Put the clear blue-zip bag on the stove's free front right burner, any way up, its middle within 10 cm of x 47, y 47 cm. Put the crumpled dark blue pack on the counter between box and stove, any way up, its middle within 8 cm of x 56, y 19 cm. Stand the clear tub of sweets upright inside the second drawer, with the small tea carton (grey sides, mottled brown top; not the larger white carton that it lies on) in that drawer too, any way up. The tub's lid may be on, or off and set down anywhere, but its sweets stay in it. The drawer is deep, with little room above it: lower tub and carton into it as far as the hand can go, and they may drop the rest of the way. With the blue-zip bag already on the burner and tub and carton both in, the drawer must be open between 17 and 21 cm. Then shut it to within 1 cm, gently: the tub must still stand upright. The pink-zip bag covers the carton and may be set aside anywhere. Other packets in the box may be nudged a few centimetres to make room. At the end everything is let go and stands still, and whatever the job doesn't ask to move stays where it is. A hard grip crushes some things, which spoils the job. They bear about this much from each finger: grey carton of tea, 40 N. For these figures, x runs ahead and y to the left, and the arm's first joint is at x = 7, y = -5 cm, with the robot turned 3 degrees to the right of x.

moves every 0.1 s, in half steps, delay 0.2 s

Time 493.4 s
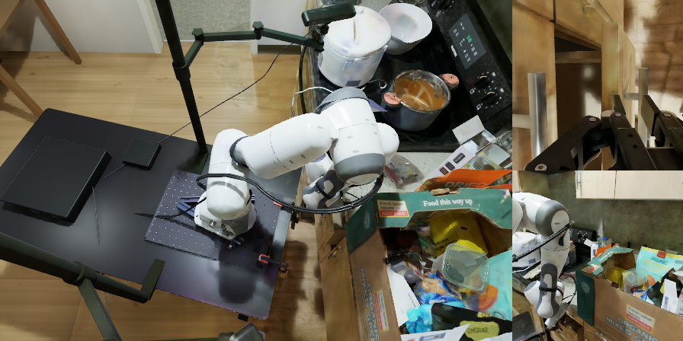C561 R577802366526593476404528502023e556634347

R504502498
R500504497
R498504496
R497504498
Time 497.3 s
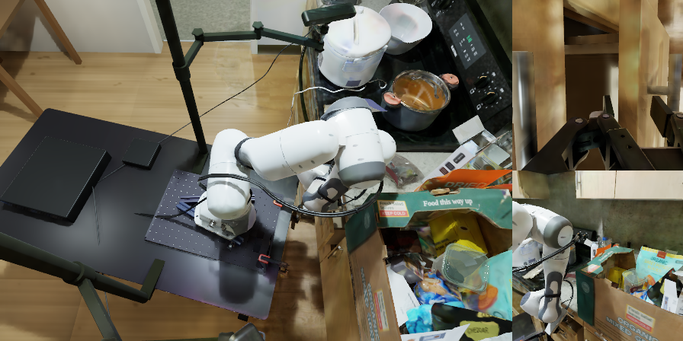C561 R583811369543588478410544502041e560644349

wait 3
R483498500500502507500
R466498502501504513500
R448498504501506523500
R434496506499506532500
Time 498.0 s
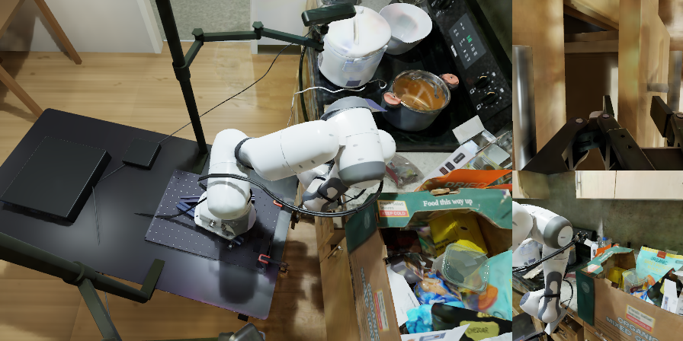C561 R583811370543588478410544502041e560644349

R422496508499506539500
R409496510500508544500
R400496511501506550500
R395496512501504553500
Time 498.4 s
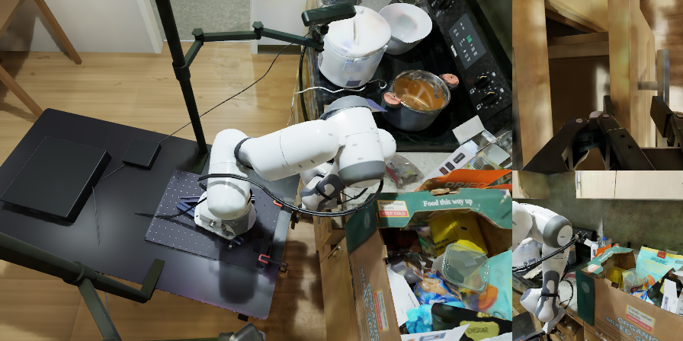C561 R579811370536590476408538505041e560643349

R392494513503502557500
R392492513505500558500
R397490512506498556500
R406488510507498552500
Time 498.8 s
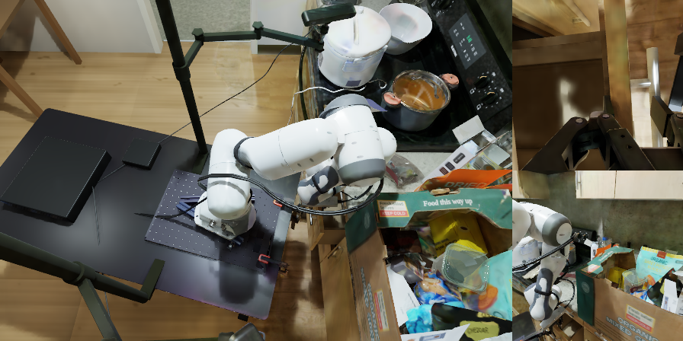C561 R569811371512595472402515509041e559642349

R419486510507498545500
R437488508509498531500
R446488510510498527500
R451488509508500523500
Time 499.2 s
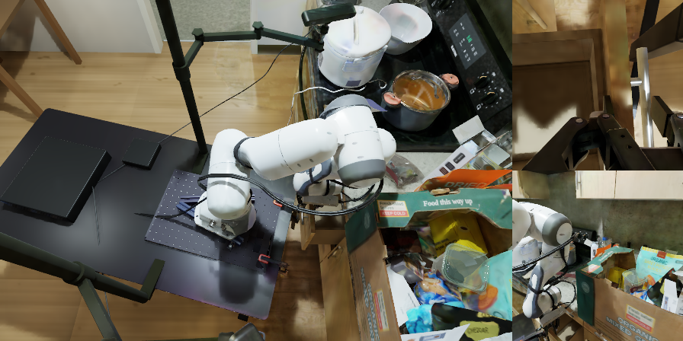C561 R559810372491595471401493509041e559642348

R453488510507500525500
R453488510505500524500
R451488509505500524500
R451488509505500524500
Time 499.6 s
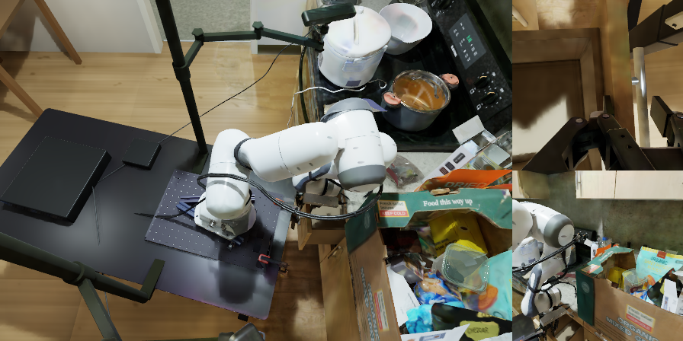C561 R556810372482594472402484510041e560642346

R456490510506498519500
R464490508507498515500
R470492508506500512500
R474492508506500509500
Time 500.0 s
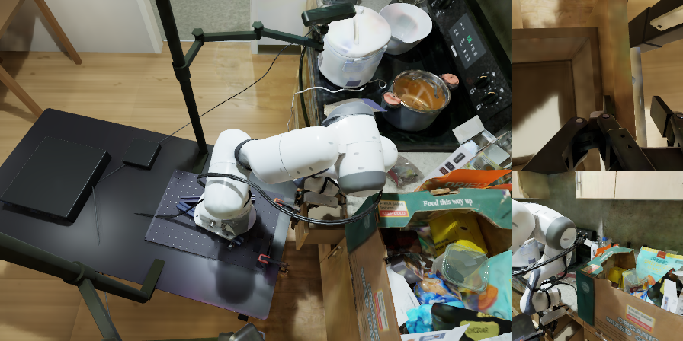C561 R553809372476593472403478509041e560643343

R474492508504500508500
R474492508504500508500
R477492508504500508500
R479492509504500508500
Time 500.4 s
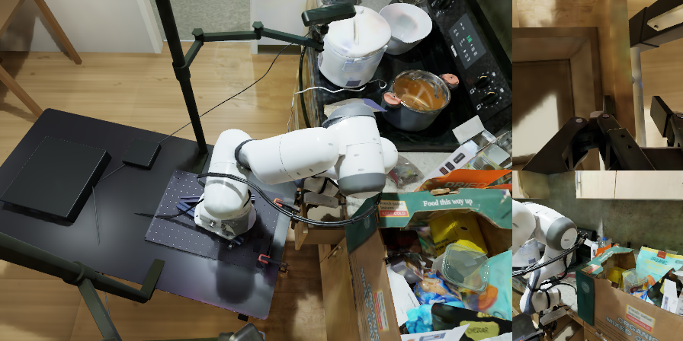C561 R552809372474593473403476509041e560643343

R481492509504500505500
R485494507
R489494505
R495496504
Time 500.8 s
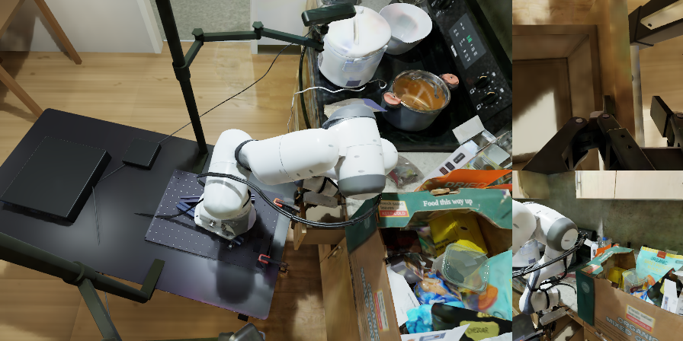C561 R550809373473592473404474509041e560643342

R498496503
hold
hold
hold
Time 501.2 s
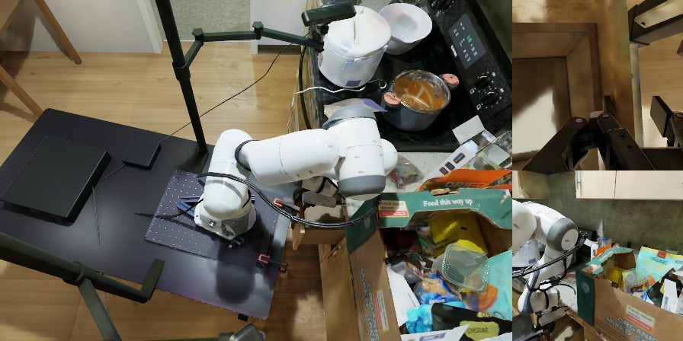C561 R549808373471592474404473509041e560643342

R503498500500500500540
R503498500500500500540
R506498499501500498540
R514500495500500497536
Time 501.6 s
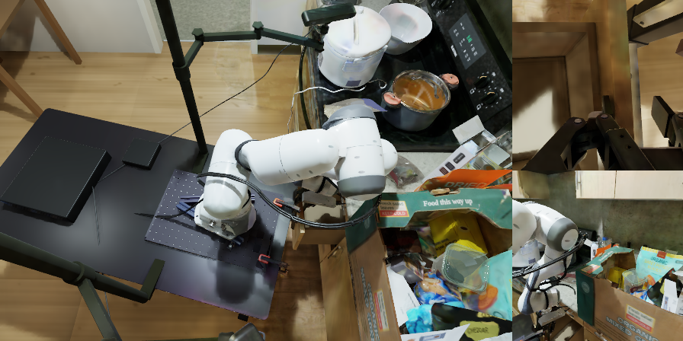C561 R548808373471592474404472509048e560643342

R519500491500500497526
R519500491500500497517
R518502493500500497508
R512502494
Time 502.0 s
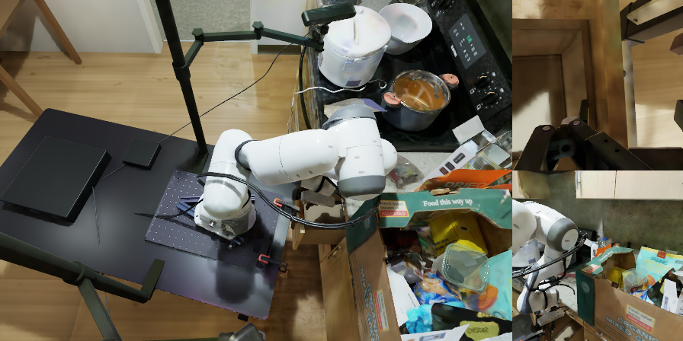C561 R547808374470592474404472509084e560643341

R507504498
hold
hold
hold
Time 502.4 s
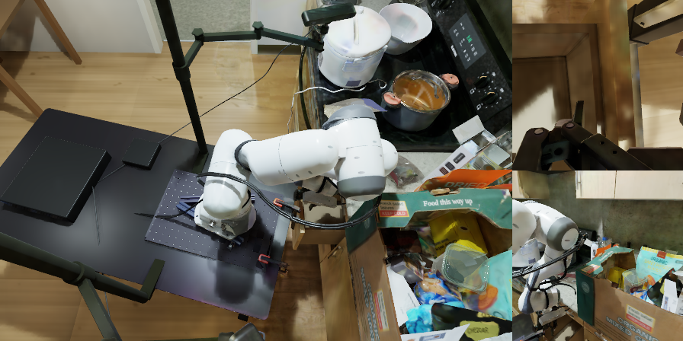C561 R549808373471592474404473509088e560643341

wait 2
R517502497501498491500
R535500493502498484500
R550496489502500477500
R559490486502502474500
R564474487501504471500
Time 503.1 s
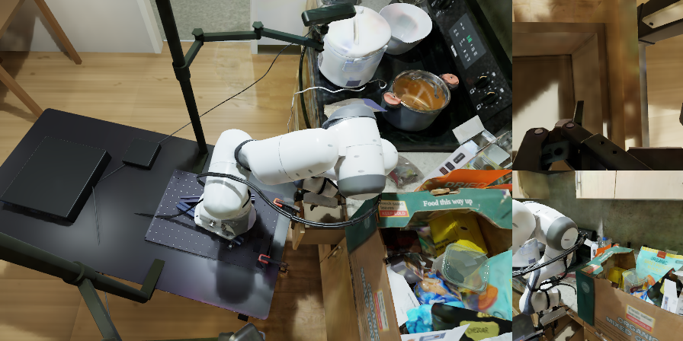C561 R552808373475593475403476507088e559642342

R565462488502504470500
R563432499502504470500
R557406510501504471500
R536372522500504476500
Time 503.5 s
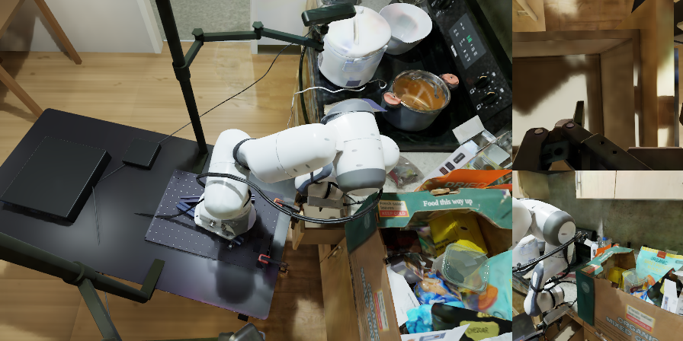C561 R561806371487596477401488507088e558638343

R518346530500504480500
R499328529499504484500
R489320519499504487500
R484316491499504492500
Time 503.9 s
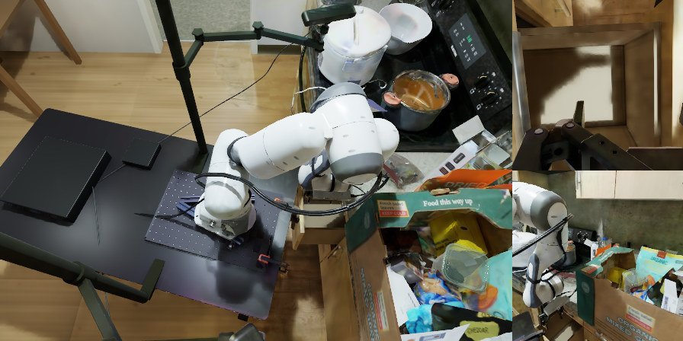C561 R569792376497598480400499507088e549626344

R484318468498504493500
R482366457496504495500
R481370444496502495500
R478366442498504496500
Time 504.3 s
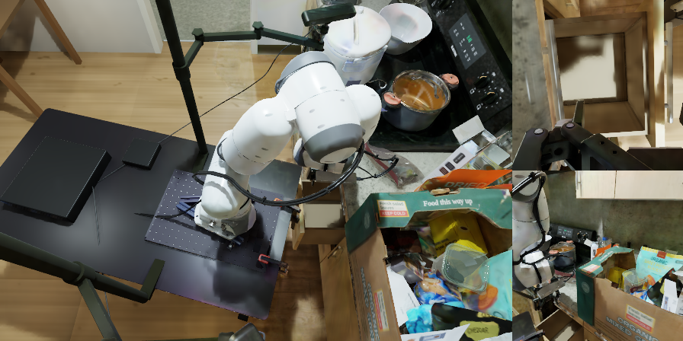C561 R570771382500599483400502509088e533609345

R481350444e244436590
R486330441498502493500e219456587
R486360445496502492500e265472571
R482348450496500492500e264492548
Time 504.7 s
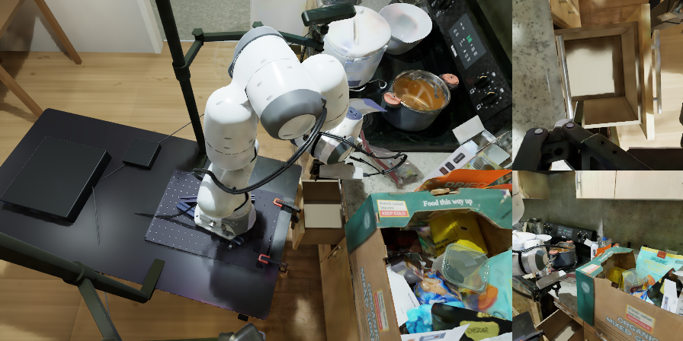C561 R570752377500599486401502512088e507597351

R479344455498502493500
R477340453
R477336453501504498500
R480338453503504500500
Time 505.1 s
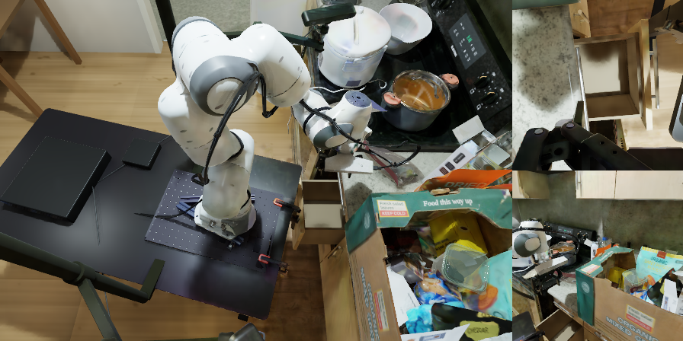C561 R572733373504599487401506512088e481594358

R484338454504506501500
R499354437506506502500
R511368421508508503500
R520406411506508505500
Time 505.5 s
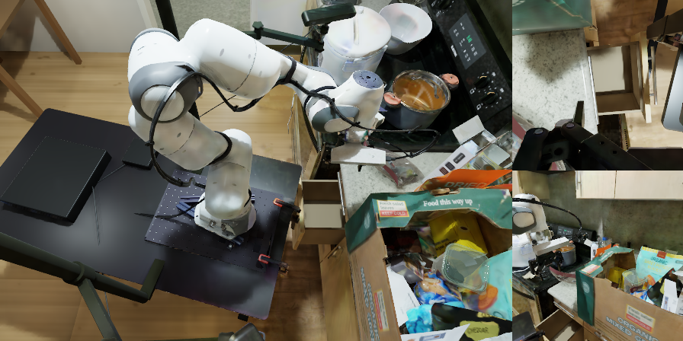C561 R572706365508599487401510514088e457598357

R526438403504508508500
R529462402502506511500
R520480425499504512500
R524486426499504512500
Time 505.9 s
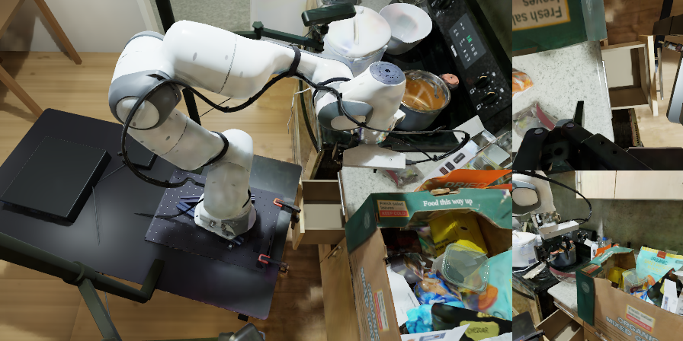C561 R576691356511599492402512517088e451601356

R529488422499504512500
R535484412501506513500
R528488424501504513500
R529488422502504511500
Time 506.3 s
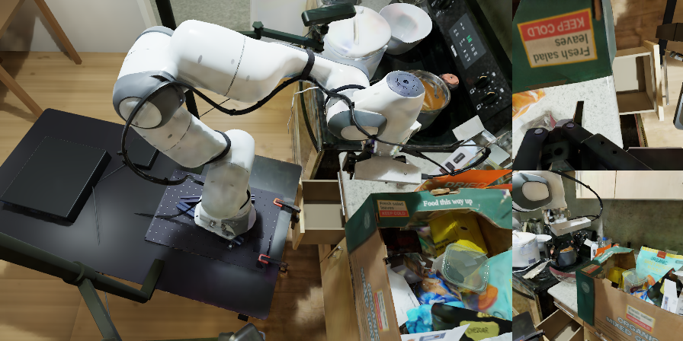C561 R581687344511599493403512519088e456599356

R532488419502504511500
R535486412502504511500
R530490425502504511500
R531490424501504513500
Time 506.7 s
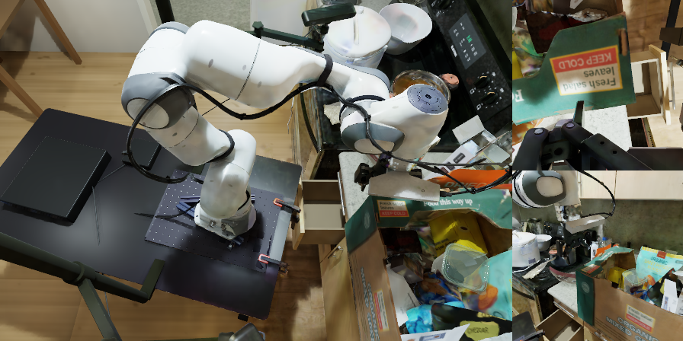C561 R587684334512599495403512520088e462597354

R532490422501504513500
R536486413502504511500
R527490426502504511500
R534498423503504512500
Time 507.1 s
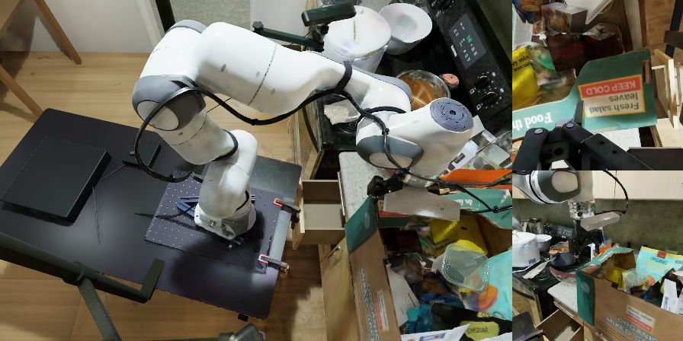C561 R592681323512599496403513522088e469595352

R541502423503504512500
R550506418503504512500
R541508433503504512500
R549522439502506514500
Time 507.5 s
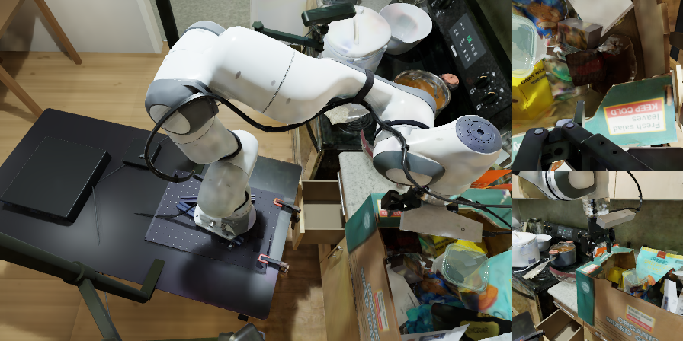C561 R598679313513599497404513524088e476593349

R558534448504508515500
R560538452504510515500
R568552458502512514500
R573562464502514514500
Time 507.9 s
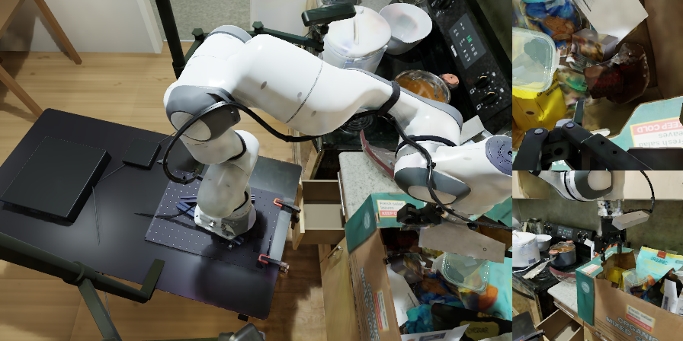C561 R605679306512599498404512526088e485593346

R570562472502516514500
R575568475501516513500
R580570479499516512500
R577566482499514509500
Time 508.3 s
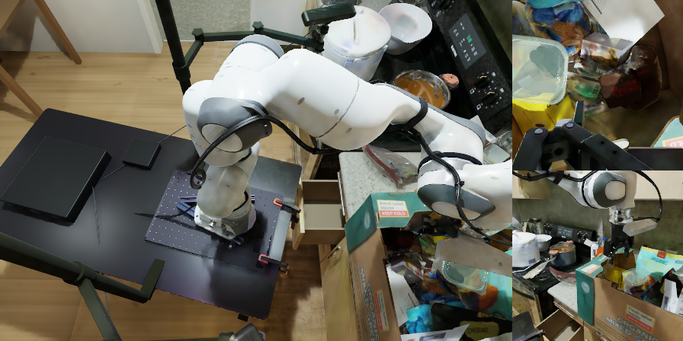C561 R615687302508600500405507531088e499594340

R579570483499514509500
R578570485500516510500
R572566486500516510500
R557552487500512507500
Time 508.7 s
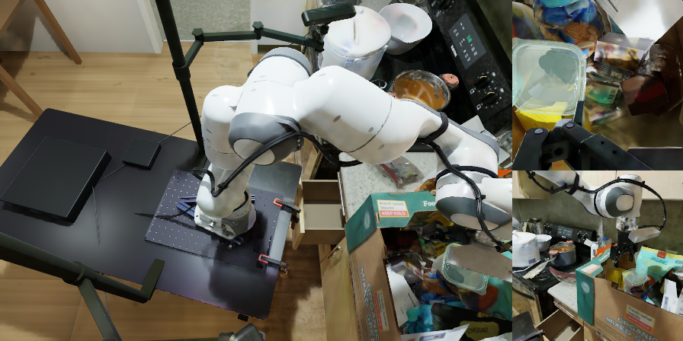C561 R625695300505600500406505535088e511598336

R550546489500510507500
R543540489498510506500
R539536491498510506500
R533536492498510506500
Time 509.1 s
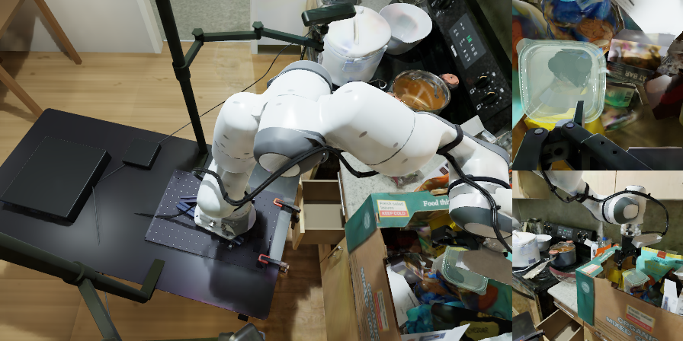C561 R632701299503600500408503538088e520602333

R529534494500510507500
R525532493500508507500
R523530492500508507500
R520528493500508507500
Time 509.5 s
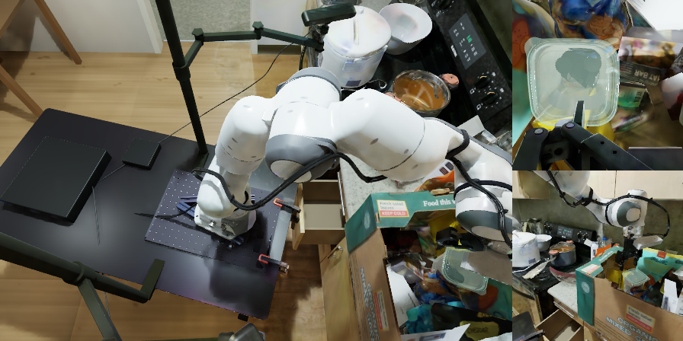C561 R636704298503600500408503540088e524604332

R518528493500508507500
R512526494500508507500
R506522495500508507500
R502518497500506507500
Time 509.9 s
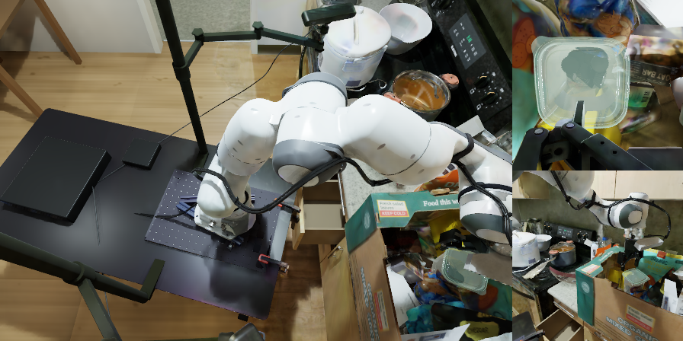C561 R640706298503600500409503541088e527607331

R500516497500506507500
R500514497500506507500
R497514498500506507500
R497514498500504507500
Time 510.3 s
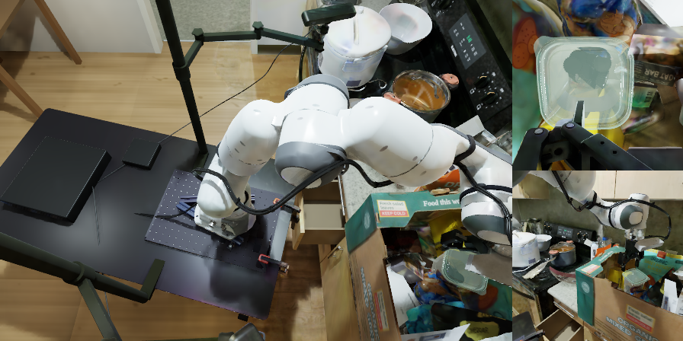C561 R641707298503600500409503542088e528607331

R497510498
R497504498
hold
R497496498
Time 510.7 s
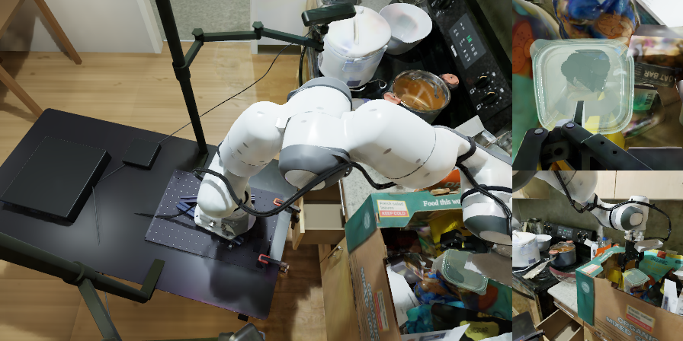C561 R641709298500600499410500544088e530608330

R497496500
hold
hold
hold
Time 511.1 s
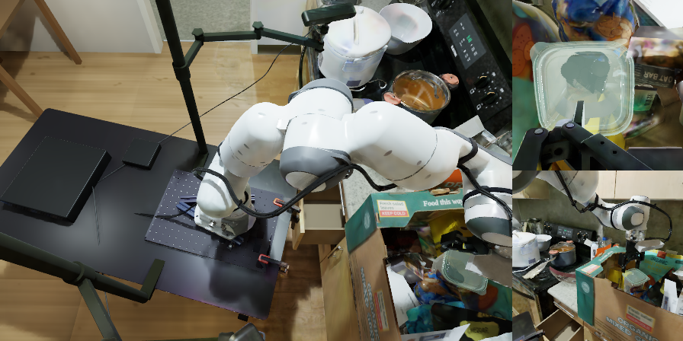C561 R641709297500600500410500544088e530609330

hold
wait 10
R493516502500500500462
R492530504500498500462
R495532504500498497465
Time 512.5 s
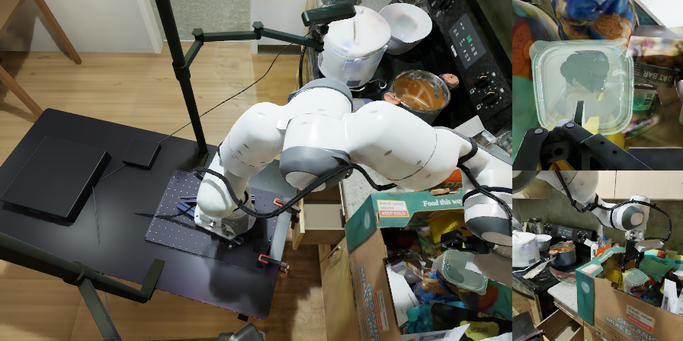C561 R640709297499600500410500544087e530609330

R500534503500498497475
R506532502499498494485
R510530500499498494495
R513524499499498494500
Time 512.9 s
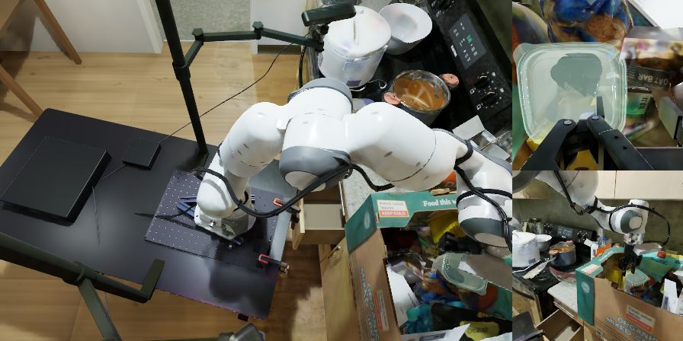C561 R638713298498600500410498544053e530609330

R514524498
R517524497
R518528496
R518530496
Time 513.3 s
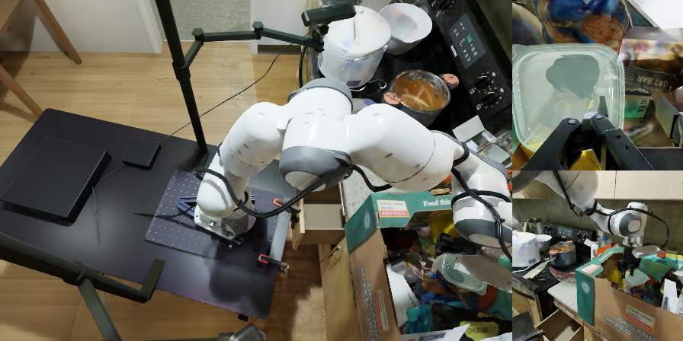C561 R637715299498600500410498544050e530609330

R518526496
R519520494
R521514495
R521512495
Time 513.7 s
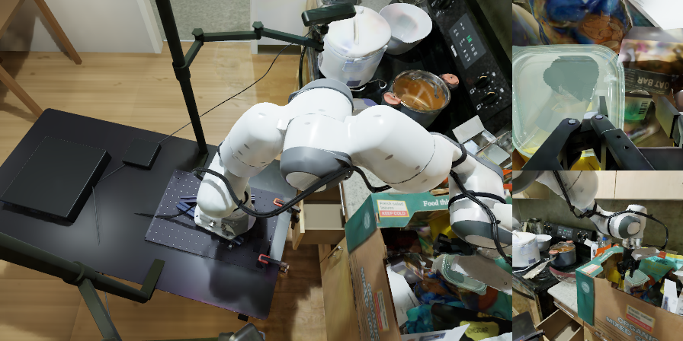C561 R637718299498600500410498544050e530609330

R521512495
R521512495
R518510496
R512508497
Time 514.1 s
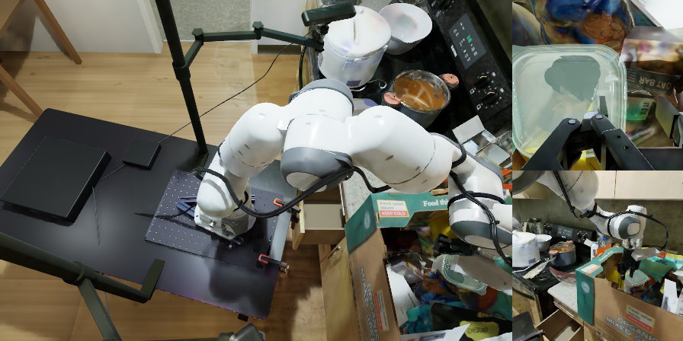C561 R638718299499600500410499544050e531609330

R508504499
R506500499
R504496498
R504496498
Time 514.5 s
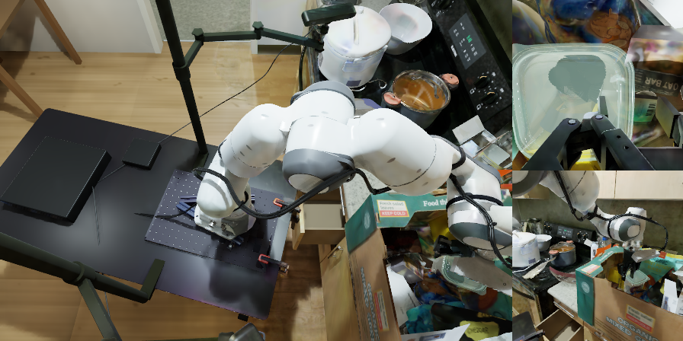C561 R639720299500600500410500543050e532610329

R503496500
R500500500
hold
hold
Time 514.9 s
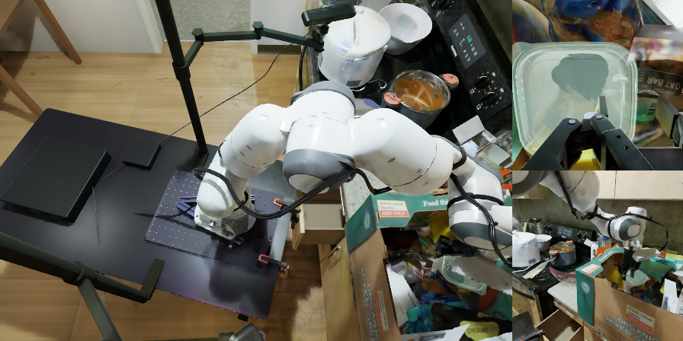C561 R640719298501600500410501543050e532610329

hold
hold
hold
R497498500500500500460
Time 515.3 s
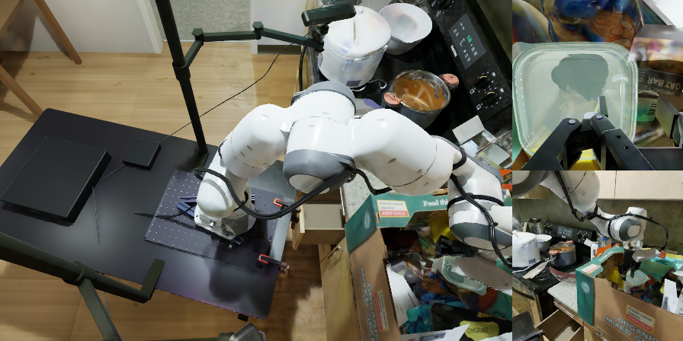C561 R640720298500600500410501543050e532610329

R497498500500500500460
R497498500500500500460
R497498500500500500463
R497498500500500500473
